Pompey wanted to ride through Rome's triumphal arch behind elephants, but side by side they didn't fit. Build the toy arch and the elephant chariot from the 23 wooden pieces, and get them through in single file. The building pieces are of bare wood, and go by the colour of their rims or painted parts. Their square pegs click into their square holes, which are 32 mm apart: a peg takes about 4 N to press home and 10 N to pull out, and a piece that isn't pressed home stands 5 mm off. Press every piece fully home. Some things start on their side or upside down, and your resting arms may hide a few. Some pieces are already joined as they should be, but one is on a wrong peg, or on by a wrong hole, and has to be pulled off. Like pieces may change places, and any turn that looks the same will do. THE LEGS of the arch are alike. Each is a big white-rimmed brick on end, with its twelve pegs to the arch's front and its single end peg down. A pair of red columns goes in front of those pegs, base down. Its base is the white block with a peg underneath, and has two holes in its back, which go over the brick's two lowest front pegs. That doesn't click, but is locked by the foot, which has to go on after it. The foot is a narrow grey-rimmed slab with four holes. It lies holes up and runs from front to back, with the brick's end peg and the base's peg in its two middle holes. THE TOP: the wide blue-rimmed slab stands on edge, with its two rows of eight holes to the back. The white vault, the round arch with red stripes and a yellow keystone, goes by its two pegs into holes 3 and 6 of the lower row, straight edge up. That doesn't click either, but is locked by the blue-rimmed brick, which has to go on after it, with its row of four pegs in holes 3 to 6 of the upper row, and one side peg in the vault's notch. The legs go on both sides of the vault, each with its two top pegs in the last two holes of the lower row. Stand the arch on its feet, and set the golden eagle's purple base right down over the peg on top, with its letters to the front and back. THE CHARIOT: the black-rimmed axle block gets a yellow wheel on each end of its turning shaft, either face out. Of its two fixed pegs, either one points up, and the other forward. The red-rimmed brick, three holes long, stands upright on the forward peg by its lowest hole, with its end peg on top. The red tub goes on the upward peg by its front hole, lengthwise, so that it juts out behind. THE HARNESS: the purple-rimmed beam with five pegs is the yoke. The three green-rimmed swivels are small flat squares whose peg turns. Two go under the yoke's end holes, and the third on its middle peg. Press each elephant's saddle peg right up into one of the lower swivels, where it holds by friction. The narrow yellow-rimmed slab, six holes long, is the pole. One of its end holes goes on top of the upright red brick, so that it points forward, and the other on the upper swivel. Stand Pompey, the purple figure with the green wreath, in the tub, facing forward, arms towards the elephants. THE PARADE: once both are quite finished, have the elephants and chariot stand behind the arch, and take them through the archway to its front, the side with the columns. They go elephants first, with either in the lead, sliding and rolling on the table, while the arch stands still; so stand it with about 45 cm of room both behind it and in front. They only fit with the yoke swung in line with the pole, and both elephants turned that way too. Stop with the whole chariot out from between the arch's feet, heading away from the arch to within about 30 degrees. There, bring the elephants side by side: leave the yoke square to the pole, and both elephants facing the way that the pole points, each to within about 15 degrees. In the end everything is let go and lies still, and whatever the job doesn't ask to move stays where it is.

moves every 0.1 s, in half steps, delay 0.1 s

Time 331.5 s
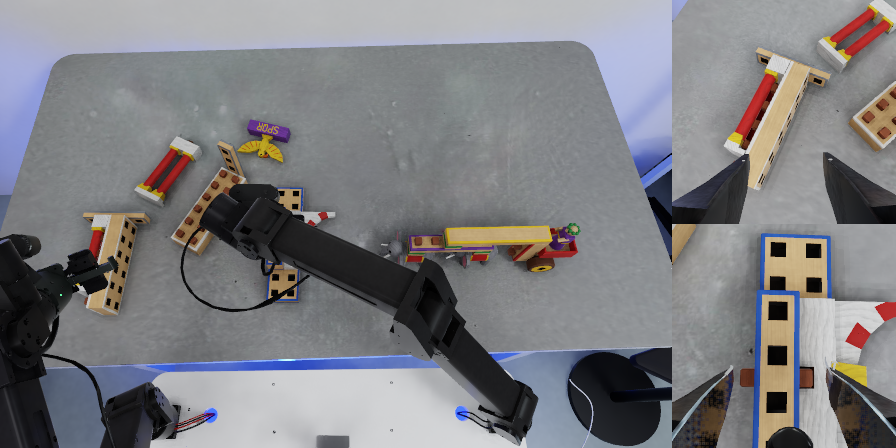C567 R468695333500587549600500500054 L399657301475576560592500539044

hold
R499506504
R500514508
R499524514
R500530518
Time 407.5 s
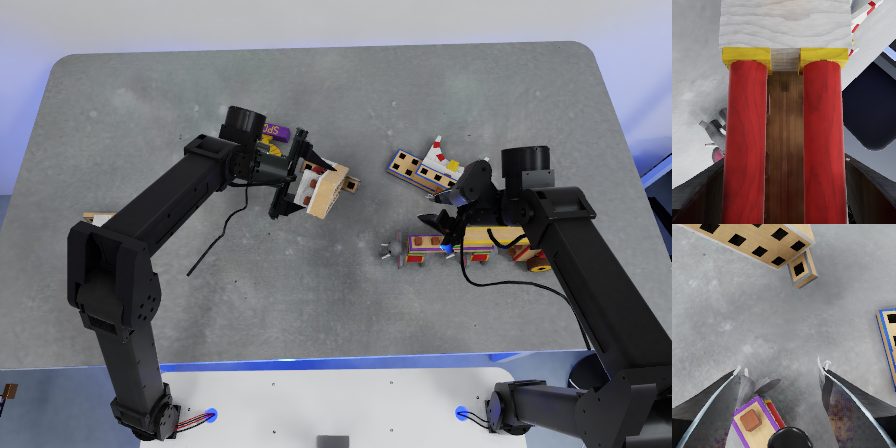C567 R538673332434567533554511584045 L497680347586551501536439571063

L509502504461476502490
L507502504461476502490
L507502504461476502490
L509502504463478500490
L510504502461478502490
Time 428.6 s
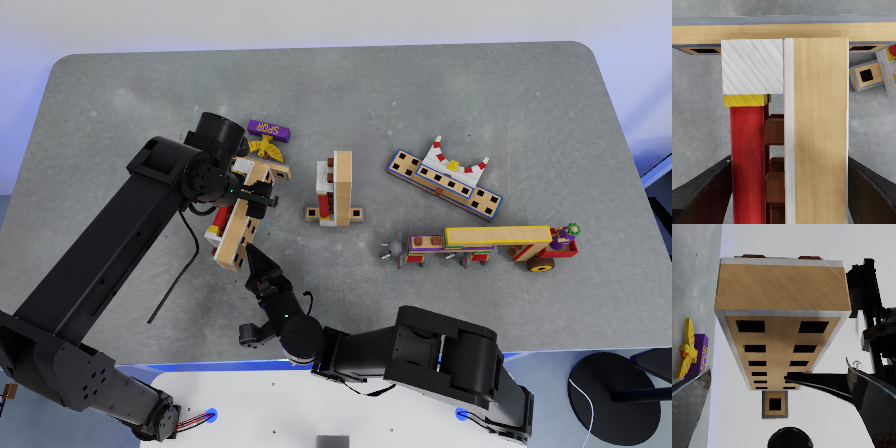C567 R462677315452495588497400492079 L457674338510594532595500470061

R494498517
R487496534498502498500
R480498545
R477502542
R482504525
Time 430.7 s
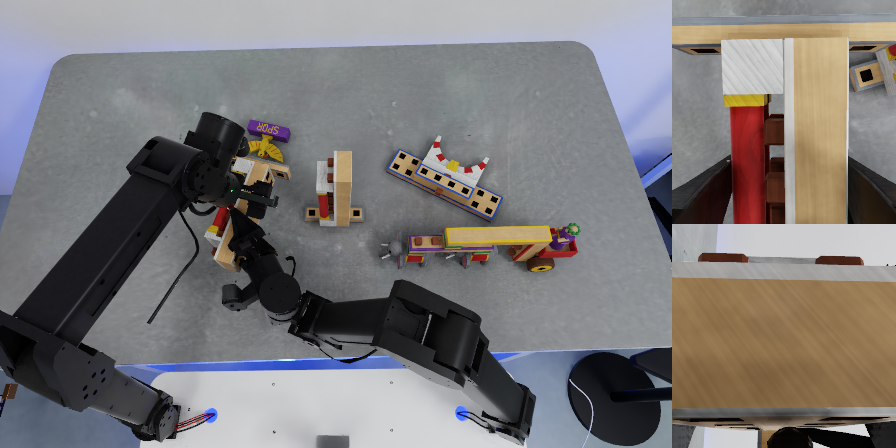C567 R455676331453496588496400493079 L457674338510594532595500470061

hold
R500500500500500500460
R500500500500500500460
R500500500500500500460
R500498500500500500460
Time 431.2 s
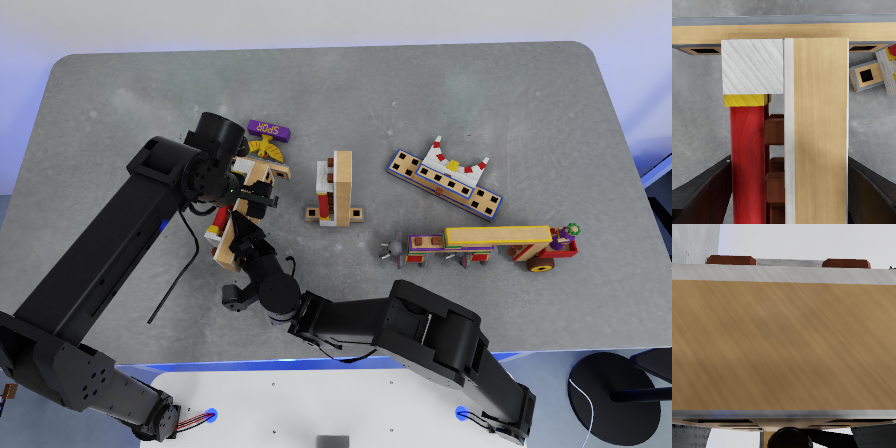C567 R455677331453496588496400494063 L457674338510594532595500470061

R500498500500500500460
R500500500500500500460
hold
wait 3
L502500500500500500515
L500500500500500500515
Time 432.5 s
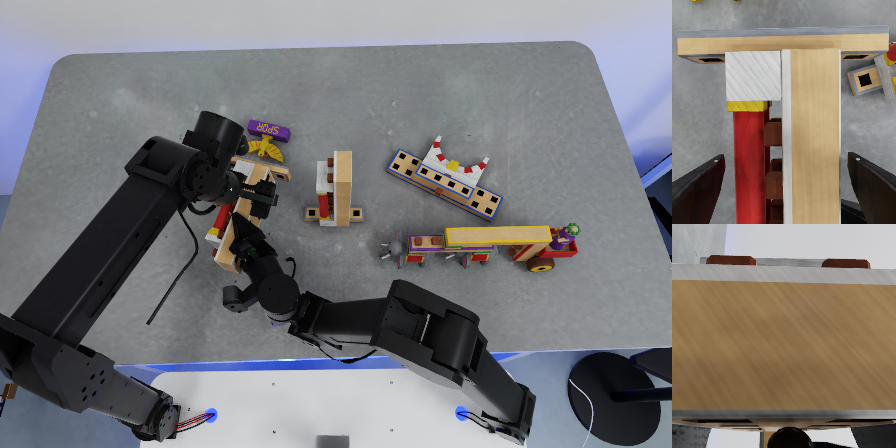C567 R455678330453498588494400494063 L457673338511594533595500470074

R500494500 L500506498
R500494500 L500504498
R500494500 L499496496
L497488493
L491462486
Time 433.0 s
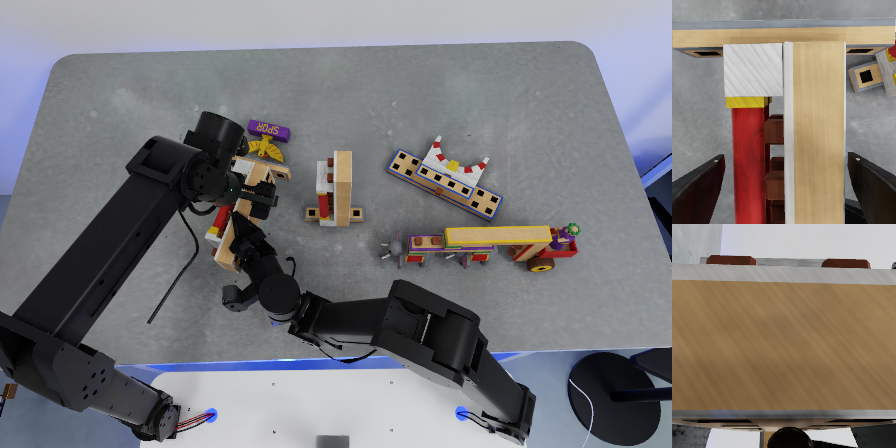C567 R455677331453497588495400494063 L457673338510594532595500470074

L487438477
L487440477
L465462470502494498500
L444482464502490498500
L435484461502488498500
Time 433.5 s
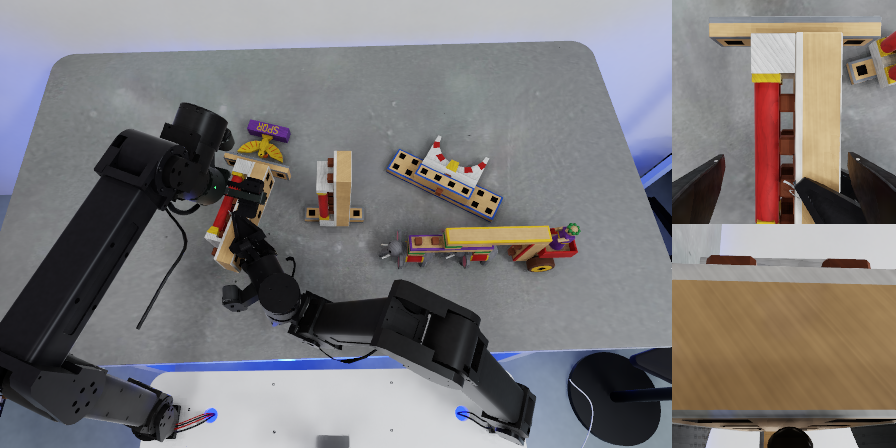C567 R455677331453497588495400494063 L452663333510594534596500473074

L437492460502490498500
L440502456502490498500
L442504457502490498500
R500498502498498500490 L446506456504488499500
R497498503494494501490 L446510454506488499500
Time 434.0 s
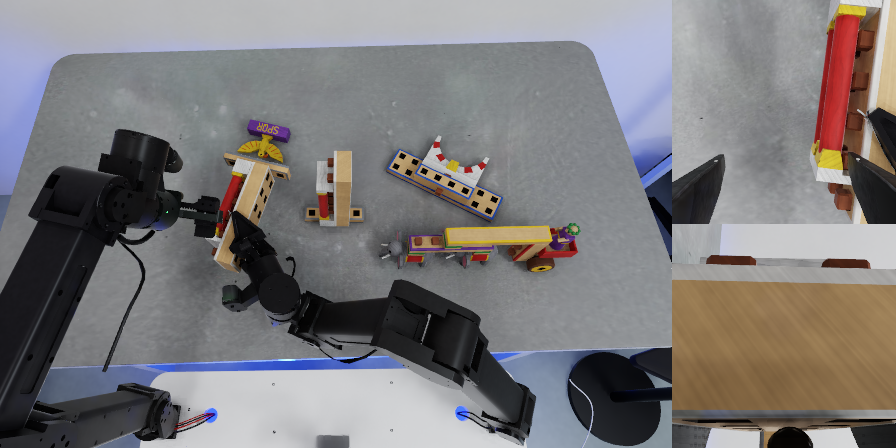C567 R455677330453497588496400494063 L437662323506593537599500484074

R497498505492492500490 L449512452506490499500
R499500506486488499490 L451516453506490499500
R499502506480484498490 L456522450506488499500
R499504506476482497490 L457522450506488499500
R503510503470480498490 L478512471506494499500
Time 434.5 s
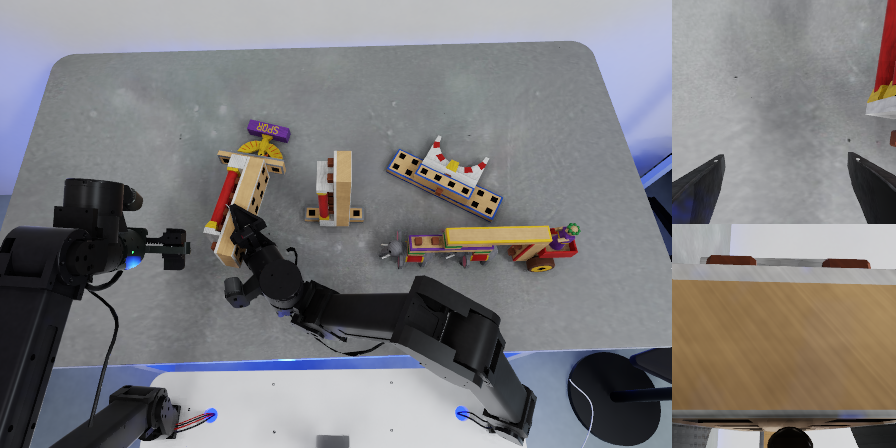C567 R454674332445504584498400503063 L424666311501592540600501496074

R511516498464480498490 L494504491
R518516494459480499490
R521518490457482499490
R526520483455484499490 L504500501
R529522478456488497490 L504500501
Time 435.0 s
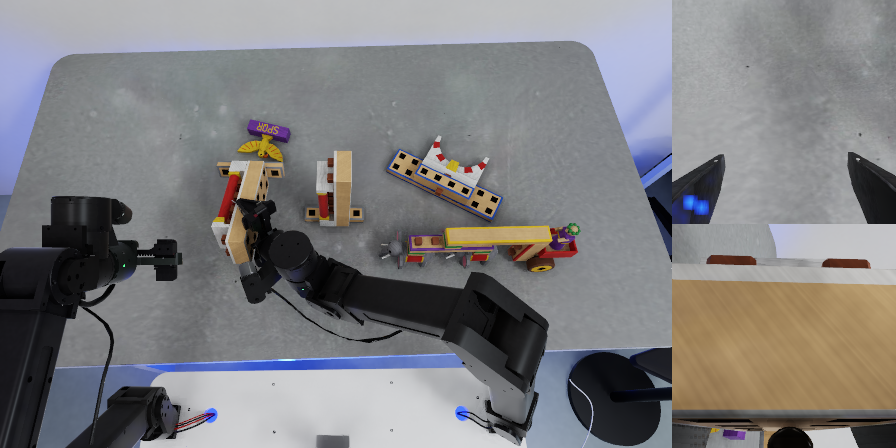C567 R457674332433525570496405530063 L422667308500591542600501499074

R534520475455490499490
R537520471453492498490
R542520468453492498490
R542518464453494498490
R543516460453496498490
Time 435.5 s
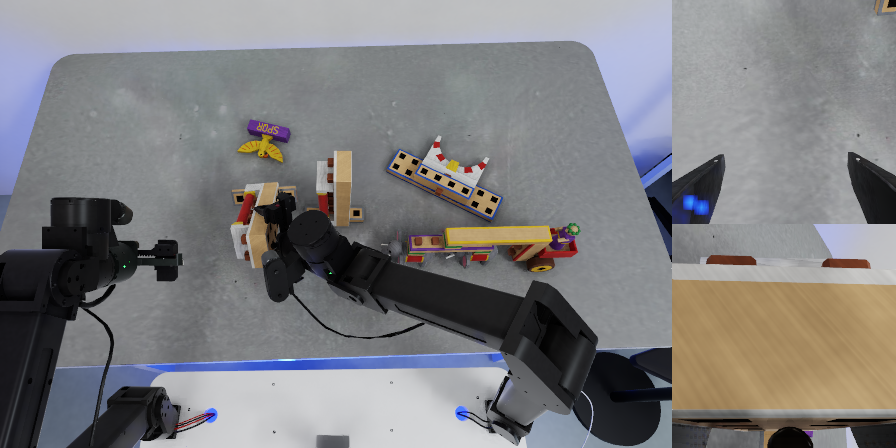C567 R465675326429545553494420560063 L422667308501591542600500498074

R544516456451496498490
R547516453451498498490
R547516451451500498490
R548514447451500498490
R549512445451500498490
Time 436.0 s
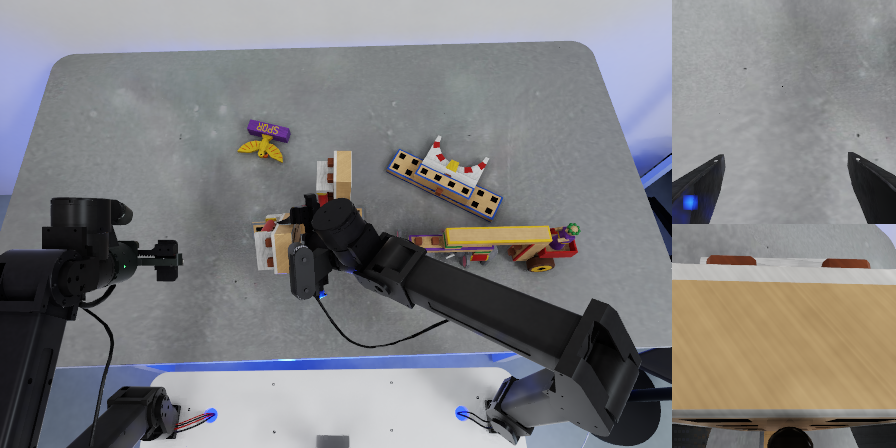C567 R475675317428560534494445583063 L422667308501591542600500498074

R549510441451502498490
R550508439451502498490
R532510456466500497490
R527510459468500497490
R527508459470500498490
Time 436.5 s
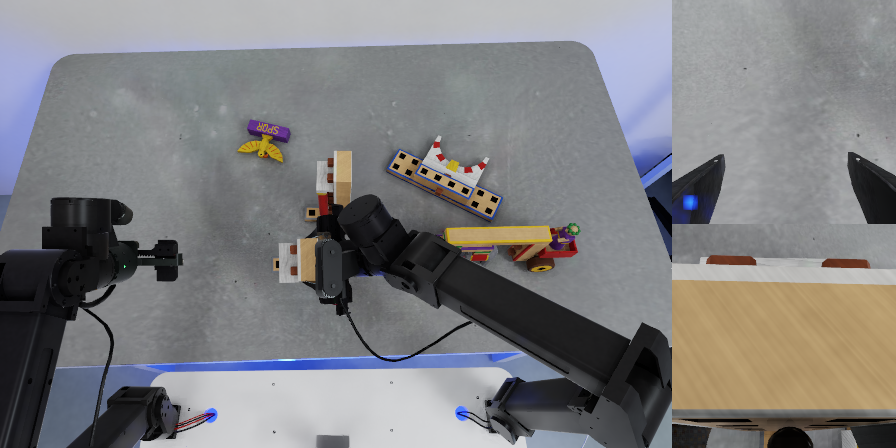C567 R485675307428567518497472596063 L422667308501591542600500498074

R532506458468500497490
R521508468476500497490
R516516471480500498490
R515516470482498498490
R515516470482498498490
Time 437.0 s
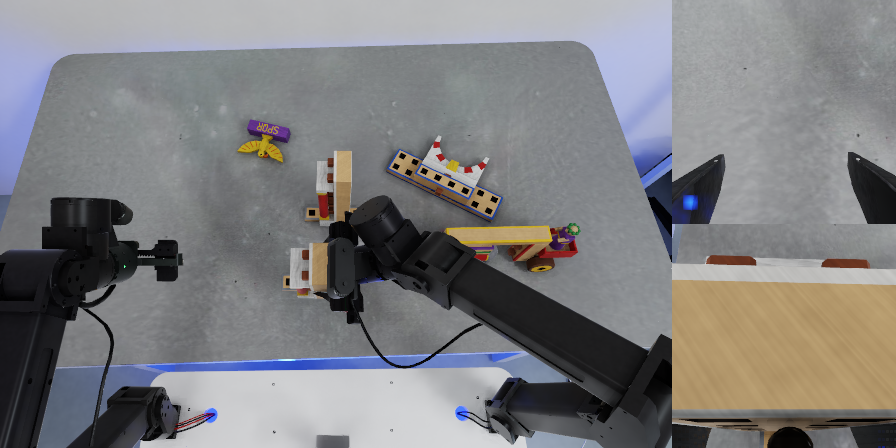C567 R489675302429570509500487599063 L422667308501591542600500498074

R514514474484498499490
R513516476484498499490
R513516476484498499490
R512516474484498499490
R509512475486498499490
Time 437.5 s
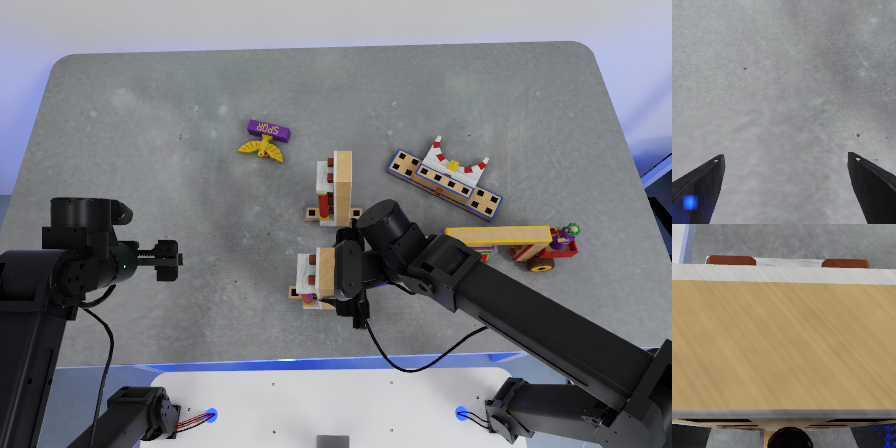C567 R492676300429570505502494600063 L422667308501591542600500498074

R506510481488496499490
R503508484492496498490
R503508484492496498490
R503508484492496498490
R503508486494496499490
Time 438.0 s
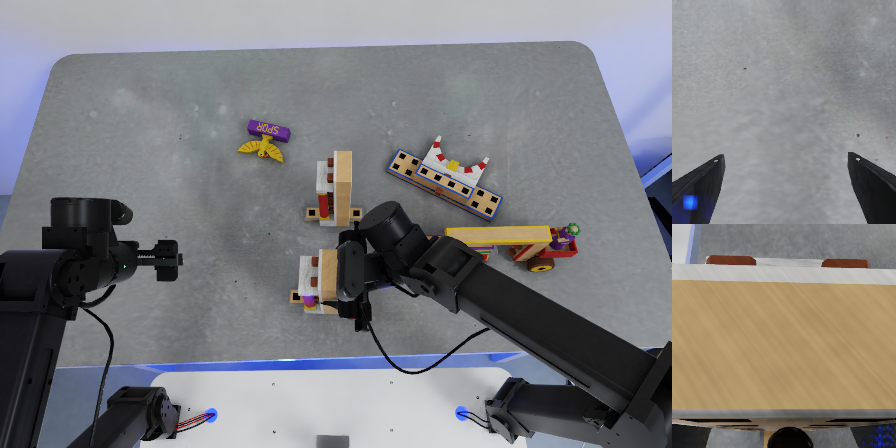C567 R492677299429570504502497600063 L422667308501591542600500498074

R503506488494496499490
R502504492
R501502496
hold
hold
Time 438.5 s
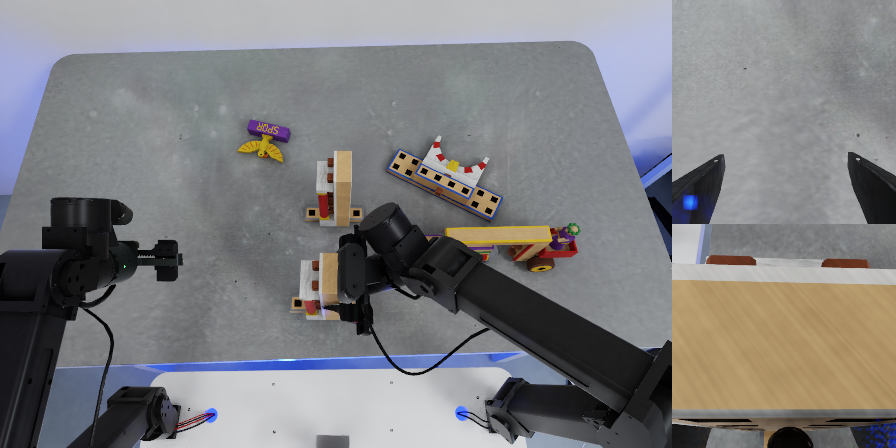C567 R493678297430571500501500600063 L422667308501591542600500498074

hold
R500510500
R498520500
R498524500
R498518500
R498514502
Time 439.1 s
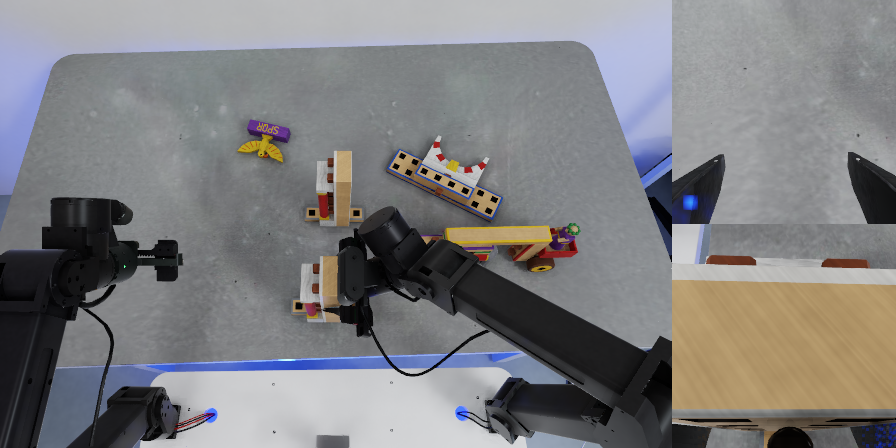C567 R493681296430571500500501600063 L422667308501591542600500498074

R498514502
R498514502
R498510502
R498508502
R498508500
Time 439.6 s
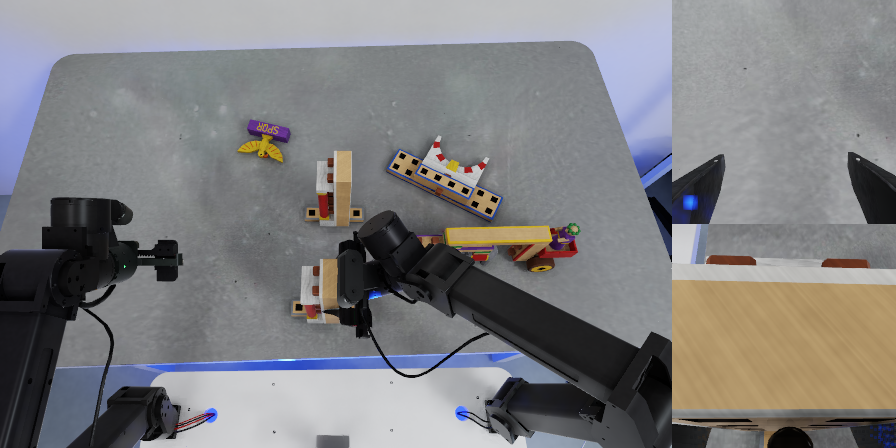C567 R493684296430571500500501600063 L422667308501591542600500498074

R500506500
hold
hold
hold
R498500500500500500516
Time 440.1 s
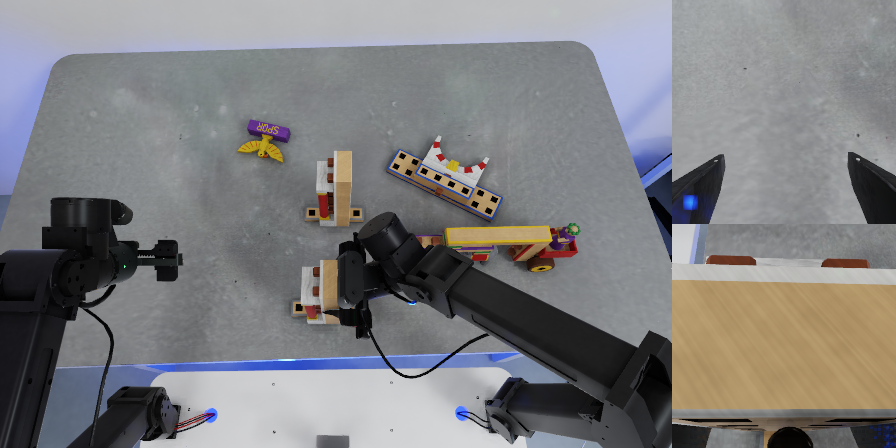C567 R493685296429571500500501600063 L422667308501591542600500498074

R498500502500500500516
R500500502500500498513
R504506501
R506508501
R505508503
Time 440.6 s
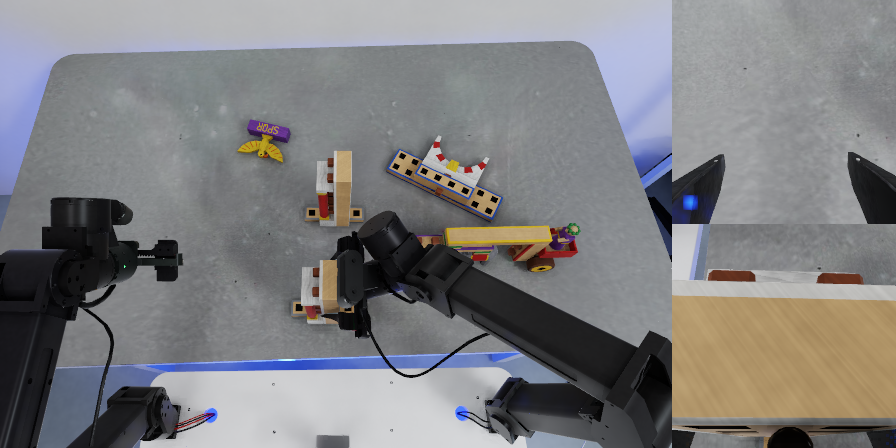C567 R492684296428570500500500600077 L422667308501591542600500498074

R504506501
R508500502
R510494502
R529474498
R549454498
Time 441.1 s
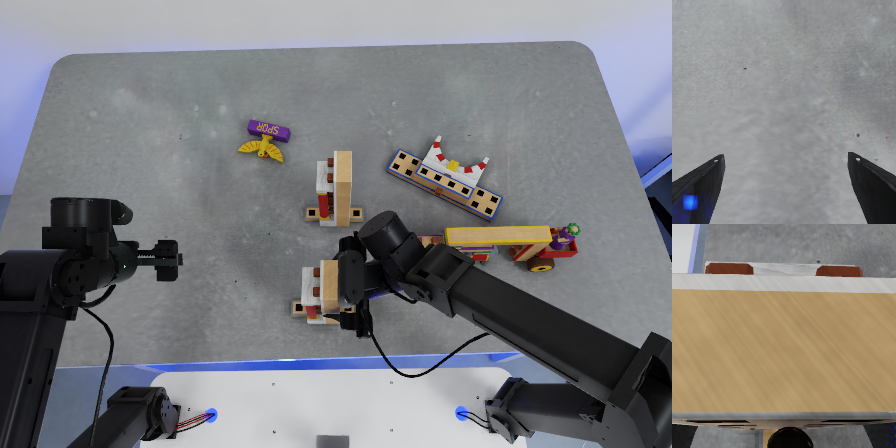C567 R494683297430571500501500600077 L422667308501591542600500498074

R538464496
R514488493
R502504492
R501500494
R501498494
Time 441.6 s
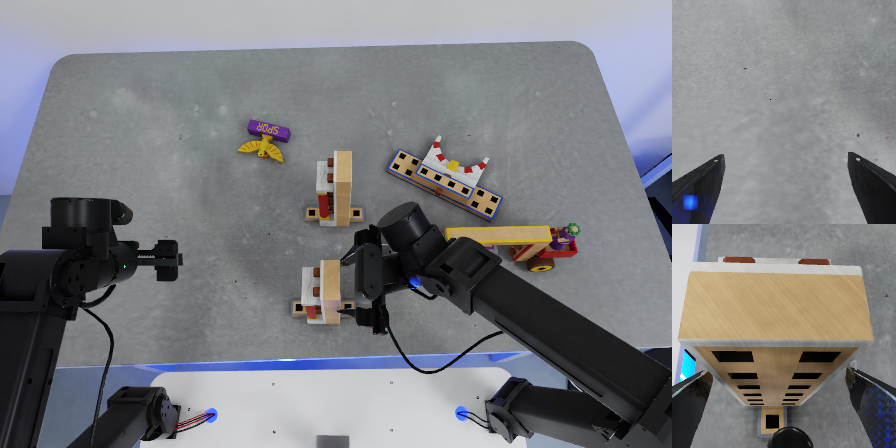C567 R499678297430571501501499600077 L422667308501591542600500498074

R501500496
hold
hold
hold
R505500515500504498500
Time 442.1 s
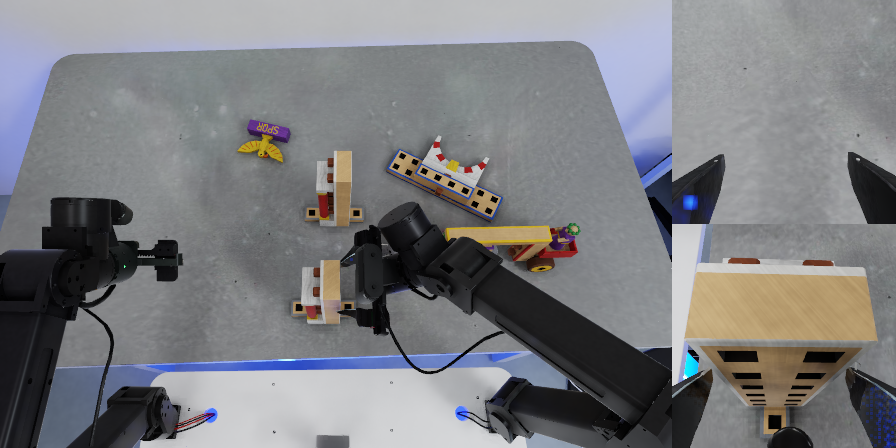C567 R499678297430571500500500600077 L422667308501591542600500498074

R509500533500506498500
R513500544501508496500
R513500544503508497500
R512502537503508495500
R510502531501506494500
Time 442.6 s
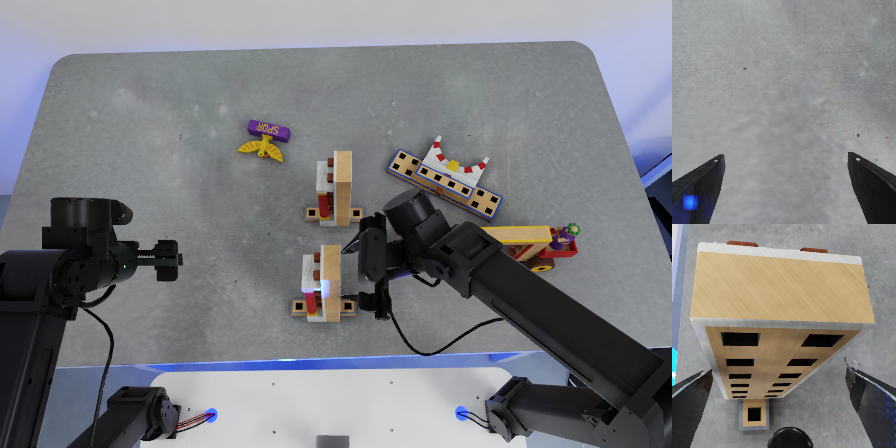C567 R501678304431572503505500600077 L422667308501591542600500498074

R509502526501506496500
R508502520501506496500
R508500518
R508500520
R508502520503504497500
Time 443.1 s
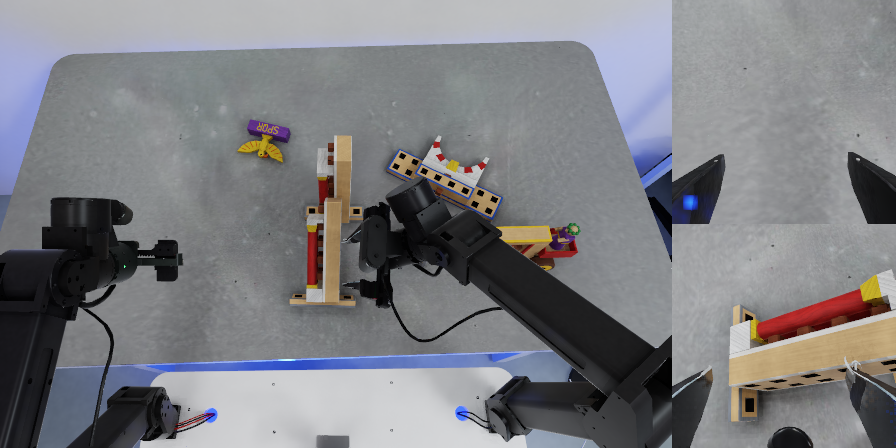C567 R503678309432574505508501600077 L422667308501591542600500498074

R505502515
R502500511
R503500507
R503500505
R503500505
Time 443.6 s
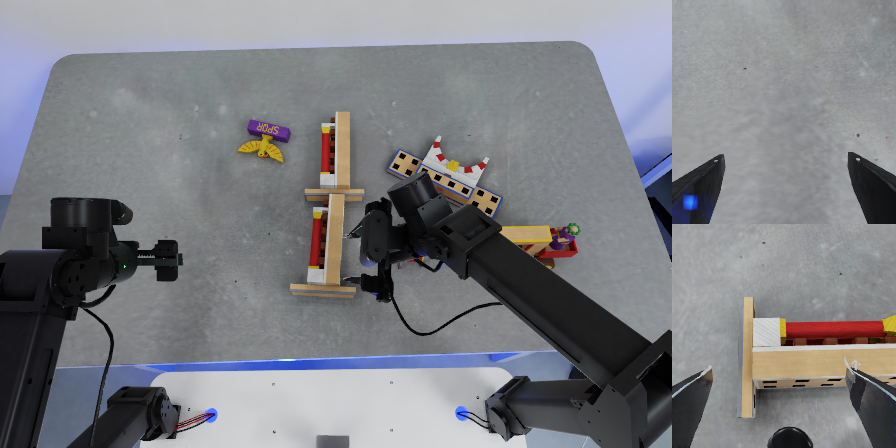C567 R503678311433574506509500600077 L422667308501591542600500498074

R501500504
R501500504
hold
R514502530501506496477
R527504555499512494476
R536506571500516492486
R524506542499508496500
